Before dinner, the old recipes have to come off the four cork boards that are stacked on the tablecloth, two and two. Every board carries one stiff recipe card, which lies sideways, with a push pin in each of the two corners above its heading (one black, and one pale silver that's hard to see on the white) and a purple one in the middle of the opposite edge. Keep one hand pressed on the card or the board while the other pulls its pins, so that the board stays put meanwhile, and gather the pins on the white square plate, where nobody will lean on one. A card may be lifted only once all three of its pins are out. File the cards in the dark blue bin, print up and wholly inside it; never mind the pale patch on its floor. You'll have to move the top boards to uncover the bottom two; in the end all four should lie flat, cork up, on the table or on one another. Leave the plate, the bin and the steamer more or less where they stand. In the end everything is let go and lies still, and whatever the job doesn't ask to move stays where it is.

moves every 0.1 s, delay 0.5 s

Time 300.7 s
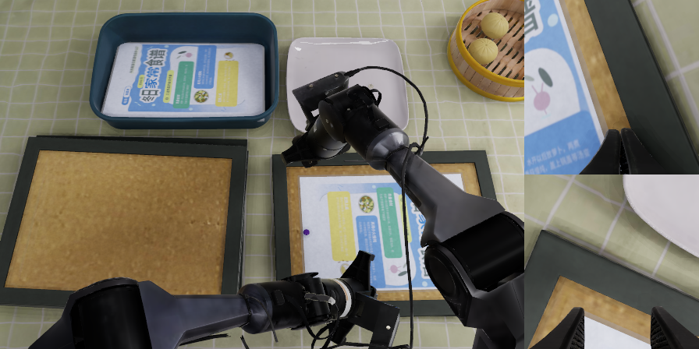C566 R520702348489597521589500546035 L545713291555581519468542415000

R501510469496496498500 L496507499
R501510467495496498500 L496507499
R501509471495497498500 L496507499
R500506480497498499500 L496507499
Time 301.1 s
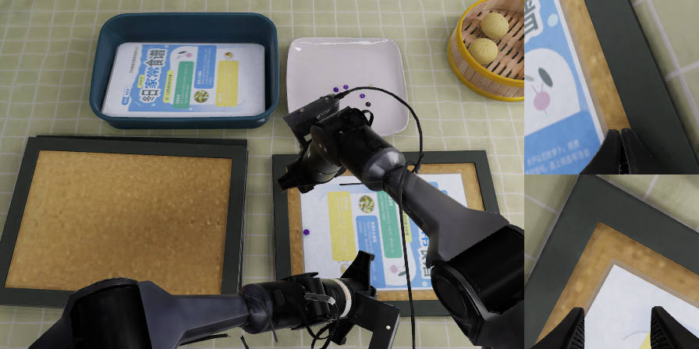C566 R519704337491598515586500551035 L545713291555581519468542415000

R501505484497499499500 L496507499
R501505486497499499500 L496507499
R501505486497499499500 L496507499
R501505487 L496507499
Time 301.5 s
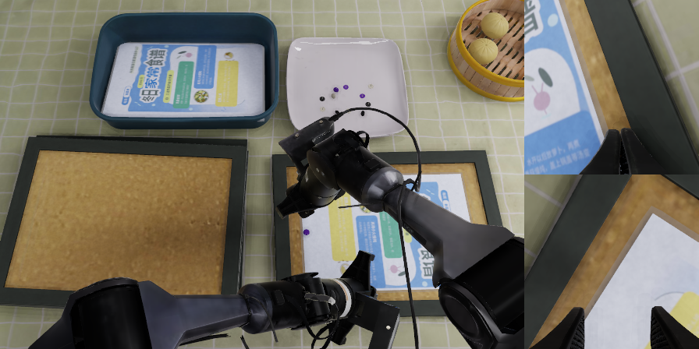C566 R519706328493599511583500555035 L545713291555581519468542415000

R501504488498499499500 L496507499
R501504489 L496507499
R501504489498500499500 L496507499
R501504490 L496507499
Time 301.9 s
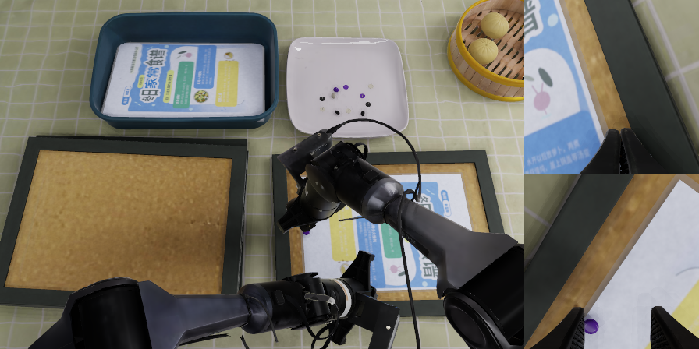C566 R519707323494599509582500557035 L545713291555581519468542415000

R501503493 L496507499
R500502496 L496507499
R500502498 L496507499
R501502499 L496507499
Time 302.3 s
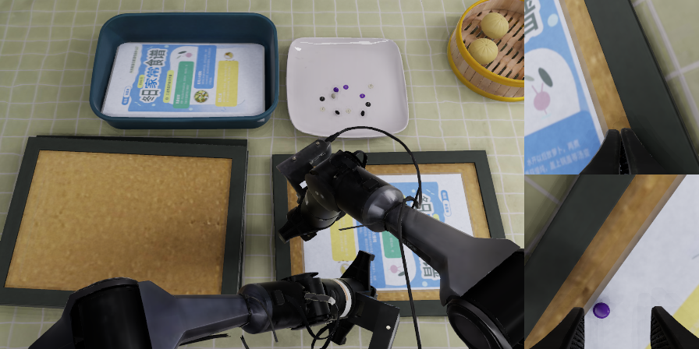C566 R519708320494600508581500559035 L545713291555581519468542415000

R501502499 L496507499
R501502499 L496507499
R501502499 L496507499
L496507499
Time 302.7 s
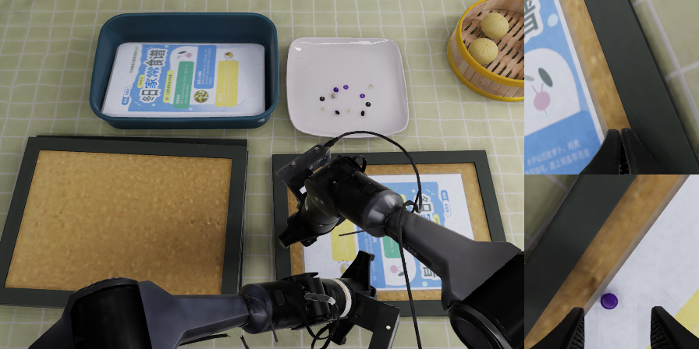C566 R519709318495600507580500560035 L545713291555581519468542415000

L496507499
L496507499
R499505498 L496507499
R498508498 L496507499
R498512498 L496507499
R497513498 L496507499
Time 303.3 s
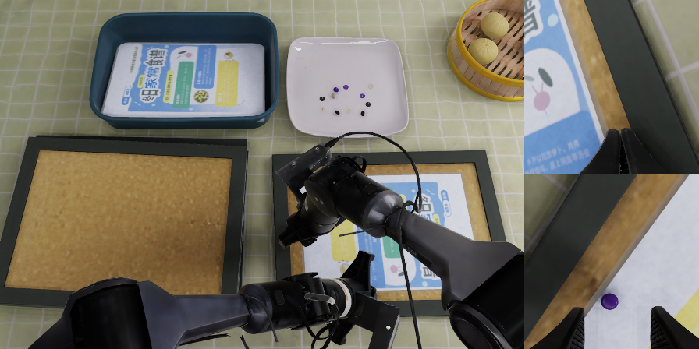C566 R519709318495600507581500559035 L545713291555581519468542415000

R497512499 L496507499
R498511499 L496507499
R498510500 L496507499
R499510499 L496507499
R499509500 L496507499
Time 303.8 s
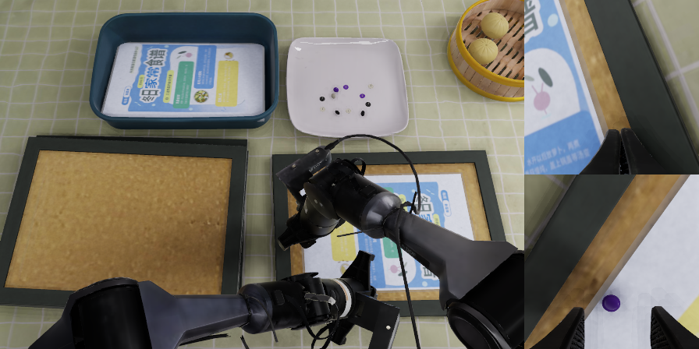C566 R519711318495600507581500558035 L545713291555581519468542415000

R499508500 L496507499
R499508499499499500466 L496507499
R499508499499499500466 L496507499
R500508499499499499480 L496507499
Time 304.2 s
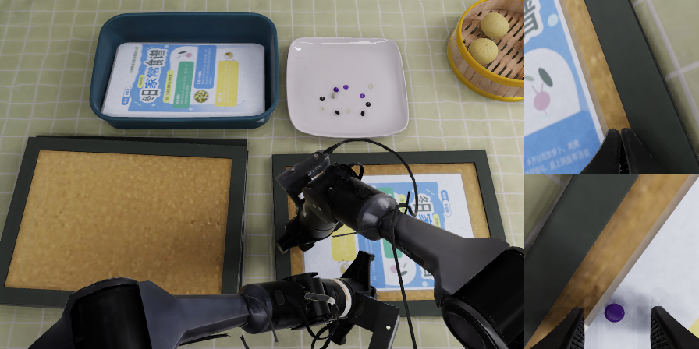C566 R519714318495600507581500558035 L545713291555581519468542415000

R501508498499499498492 L495507499
R501508498499499499492 L495507499
R502508498499499499492 L495507499
R502507499 L495507499
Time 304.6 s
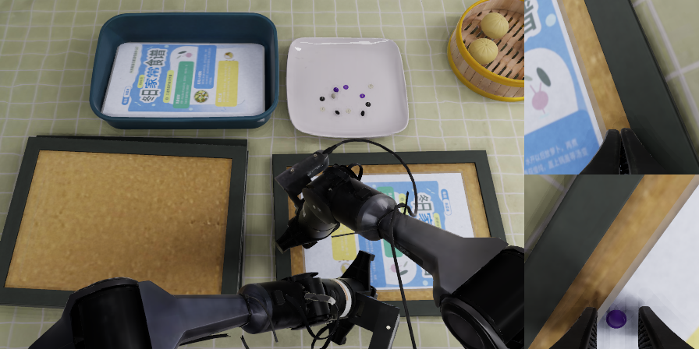C566 R518714318493599508582501558009 L545713291555581519468542415000

R502507499 L496507499
R501507498 L495507499
R501508498 L495507499
R501507498 L495507499
R502507499 L496507499
R502507499 L496507499
R502507498 L495507499
R501501499 L495507499
R501494499 L496507499
R501488499 L496507499
R501482499 L495507499
R500479500 L495507499
R501477500 L495507499
R498479514501502501492 L496507499
R495482527502503503492 L495507499
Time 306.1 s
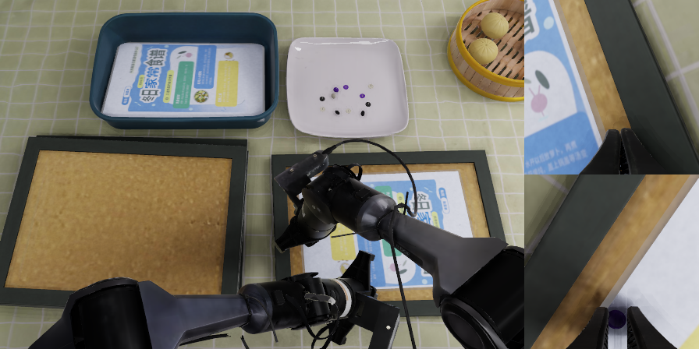C566 R518713318494600508582501558009 L545713291555581519468542415000

R495484539504505503492 L495507499
R497488543503506503492 L495507499
R498489541503506502492 L495507499
R501490542503506502492 L496507499
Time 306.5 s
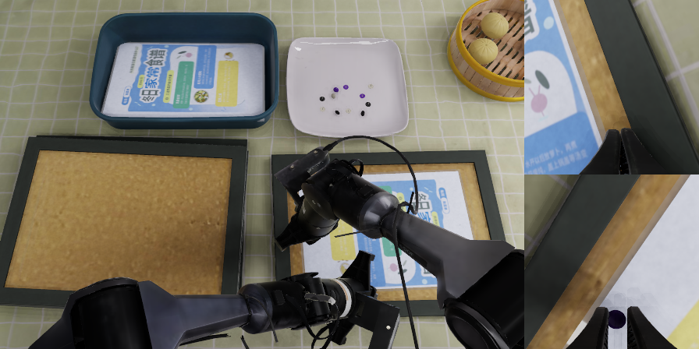C566 R518709318494600507582501558009 L545713291555581519468542415000

R503490543503506502492 L496507499
R504490543503506502492 L495507499
R507491543503506502492 L496507499
R508492543503506502492 L495507499
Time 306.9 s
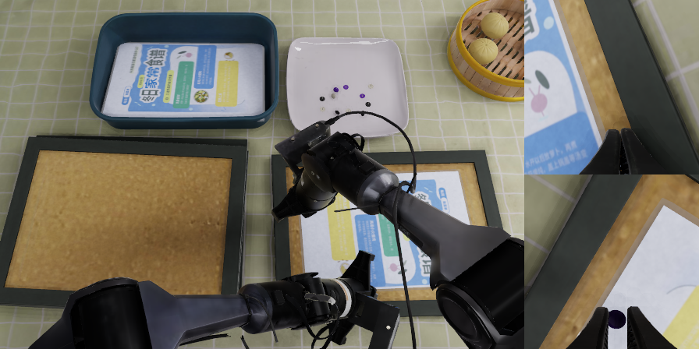C566 R517706332492599512585501552009 L545713291555581519468542415000

R509492542503506502492 L495507499
R512493541503506502492 L496507499
R514493541503507501492 L495507499
R515494540503506501492 L495507499
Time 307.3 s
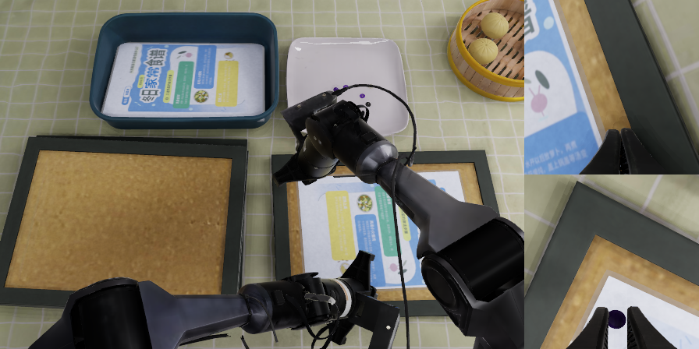C566 R519704346491598516589501546009 L545713291555581519468542415000

R518496540503507501492 L496507499
R521497539503507501492 L495507499
R522497538503507501492 L495507499
R525498537503507501492 L496507499
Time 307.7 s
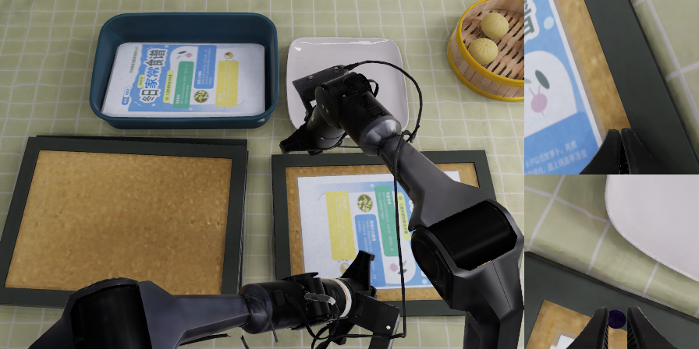C566 R523704359491598520592501539009 L545713291555581519468542415000

R527499535503507501492 L495507499
R526499531503506501492 L495507499
R519498521502504500492 L496507499
R515499517502503500492 L496507499
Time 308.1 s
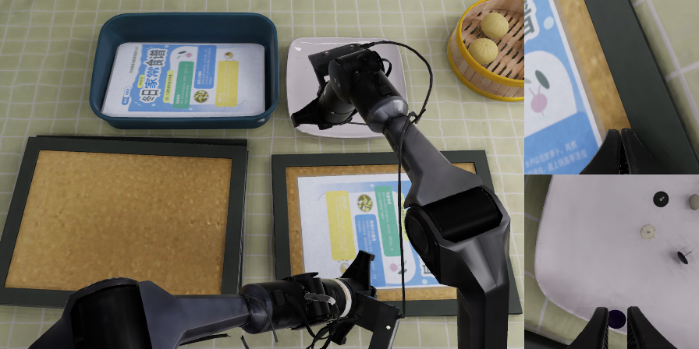C566 R529705372492597524595501531009 L545713291555581519468542415000

R513500515 L495507499
R511500514502502500492 L495507499
R510500512 L496507499
R510498510 L495507499
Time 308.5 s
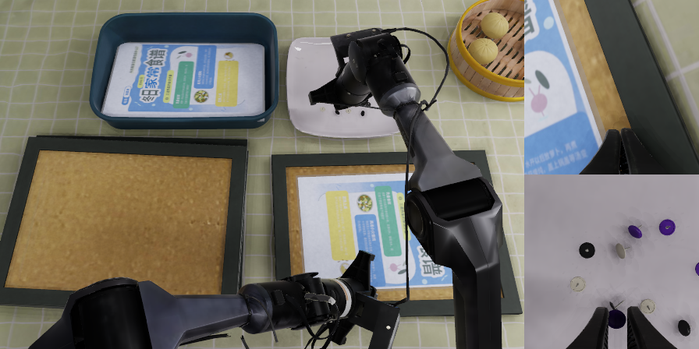C566 R538707382493596527597501523009 L545713291555581519468542415000

R507499508 L495507499
R504500505 L495507499
R502501504 L495507499
R501502504 L495508499
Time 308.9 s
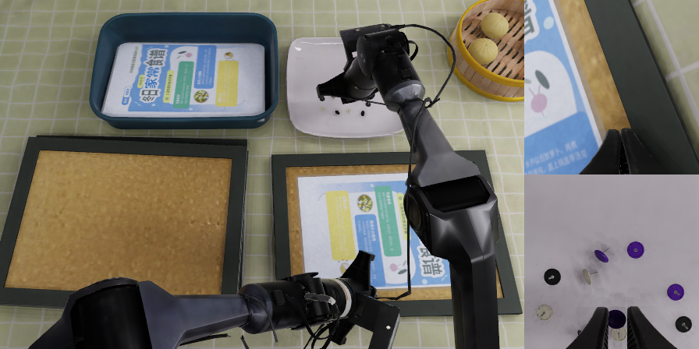C566 R540709386494596528598500521009 L545713291555581519468542415000

R500501505 L495508499
R500497505 L496507499
R501494505 L495507499
R501493504502500501527 L495507499
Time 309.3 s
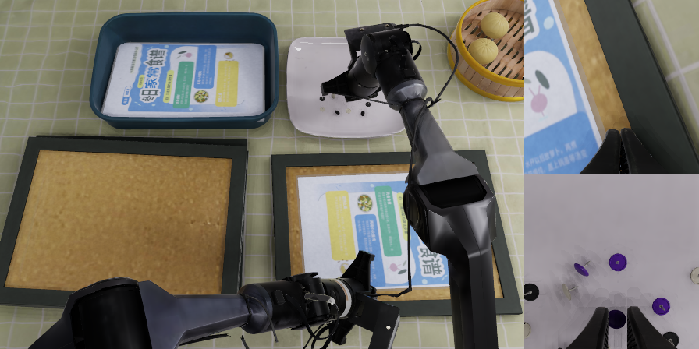C566 R542712388494596528598500520009 L545713291555581519468542415000

R501493503502500501527 L495507499
R501493503502500501520 L495507499
R501493503 L496507499
R500493502 L495507499
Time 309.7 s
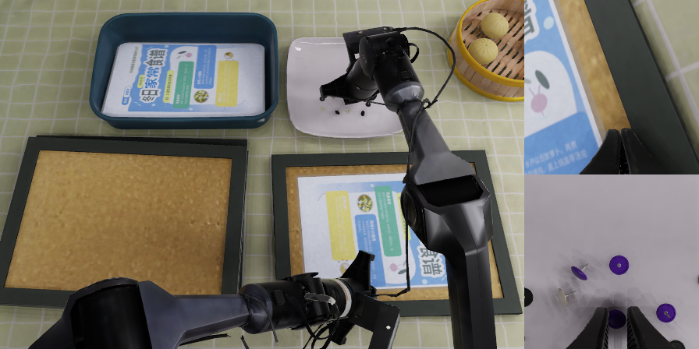C566 R542714388494596527598500520009 L545713291555581519468542415000

R500494502 L495507499
R500494502 L495507499
R499496501 L496507499
R500497501 L495507499
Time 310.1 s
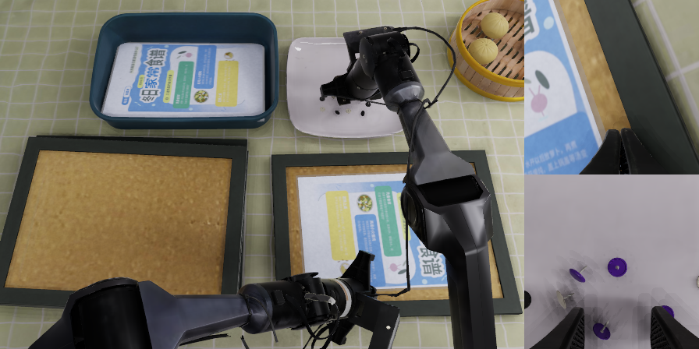C566 R542714388494596528598500520035 L545713291555581519468542415000

L495507499
L495507499
L496507499
L495507499
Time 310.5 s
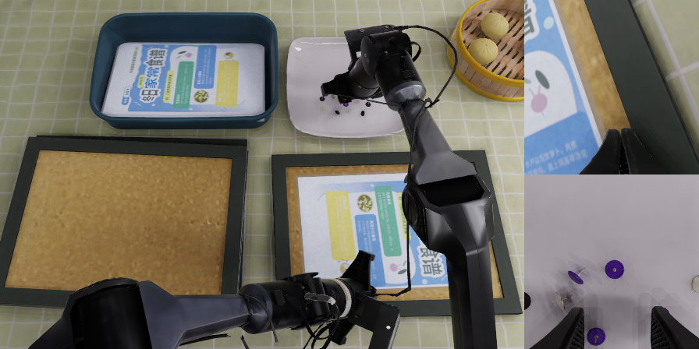C566 R542713389494596529598500520035 L545713291555581519468542415000

L495507499
L495507499
R500493493499507502500 L496507499
R500485486498513504500 L496507499
R500480478497520506509 L495507499
R500478475497523507509 L495507499
R500481472497525508510 L496507499
R499484469497525507506 L496507499
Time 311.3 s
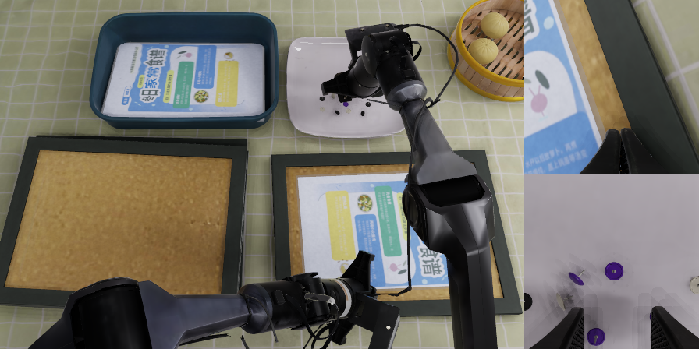C566 R542712389494596529598501520035 L545713291555581519468542415000

R500487467497525507508 L495507499
R501489465496524507506 L495507499
R502492464496524506508 L495507499
R504494462496524506505 L495507499
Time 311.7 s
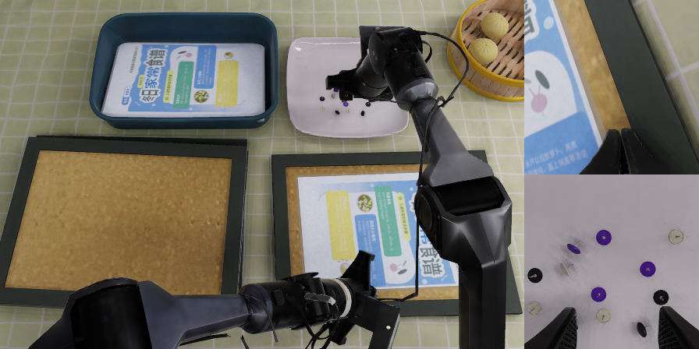C566 R544704382494596528600508496046 L545713291555581519468542415000

R504498460495524506508 L495507499
R505500459495524505506 L495507499
R506503458495524505508 L496499499
R506505457495524504505 L497491499499500501500
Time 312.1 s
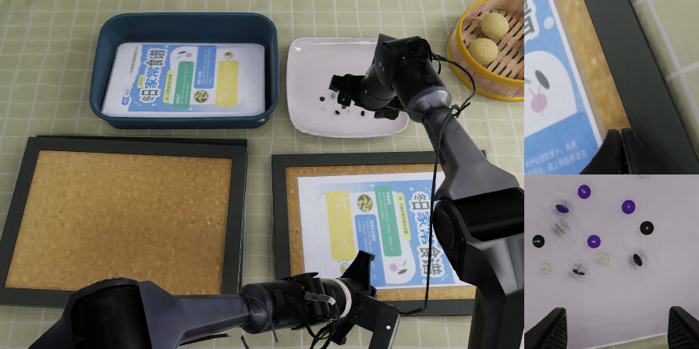C566 R544698371494596527594515469056 L545713291555581519468542415000

R507508456494524504507 L496483498500500502514
R508510456494524503505 L495476498501500502506
R509512455494524503508 L481479496505498507510
R509513455494523502506 L470483495509497511505
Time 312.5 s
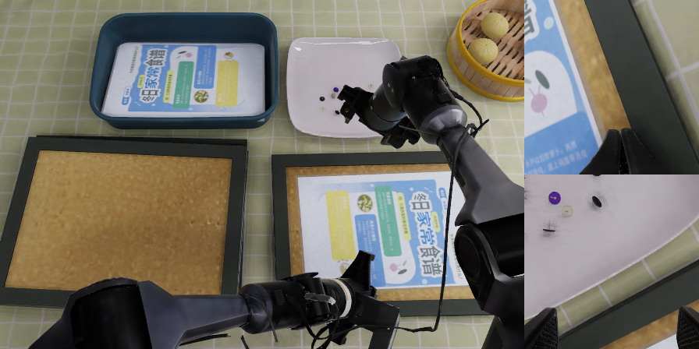C566 R545696358494597524581518444066 L545713291555581519468542415000

R507511468496516501500 L477484496509497507505
R507512468496516501505 L476485501512496507512
R508514465495517501505 L474484506514495506512
R507513469495514500500 L478484506513496504507
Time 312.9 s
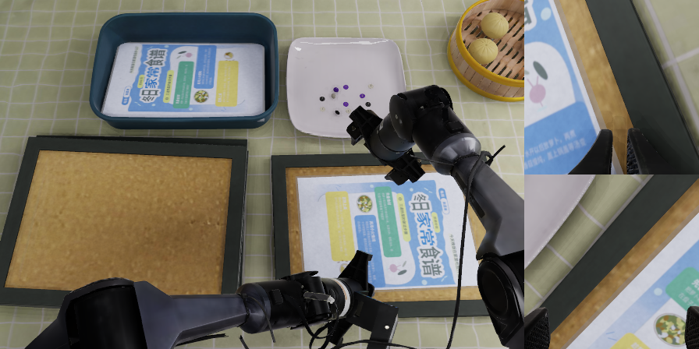C566 R547697343496598520562518423075 L541712290550585519466539415007

R508514466495515500505 L480482510515495503511
R509515463495516500505 L482480513517495501510
R509514466495514500500 L487480512516496500506
R509515467495515499506 L492479512516497498511
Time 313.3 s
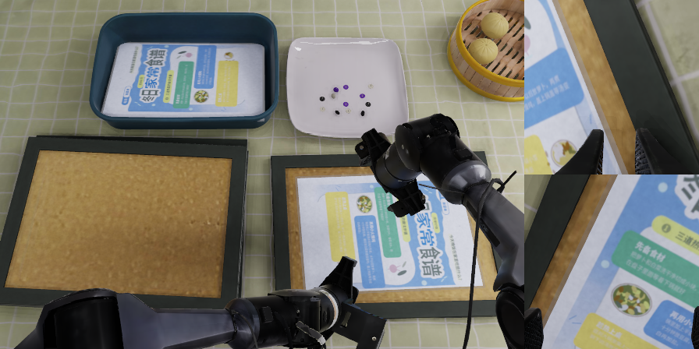C566 R549699332496599517545516412082 L532711290540586531464546419022

R509515468495514499505 L498477511515498496510
R509515469495513499500 L501475510515498494506
R508513474496510499500 L502476508512499494500
R506511478496508499500 L505480506510500494508
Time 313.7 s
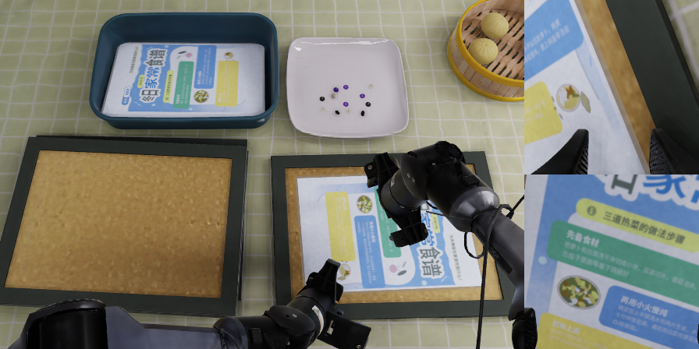C566 R551702322498599512528513405087 L524710293532583546464556425032

R505509481497507499500 L507483505509500494508
R505509482497506498500 L508485504508500495505
R504508484497505498500 L508487503507501495500
R504508485497504498500 L507489503506501496500
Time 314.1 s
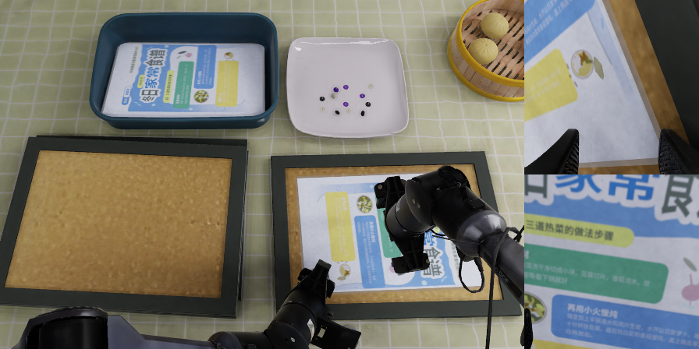C566 R553705313499600509514509401092 L521709295531575558465566433042

R505508486497504498500 L507489502505501496500
R505508486497504499500 L507489503505500496500
R505507487497503499500 L506490502505500497500
R504506489498502498500 L506490502504500497500
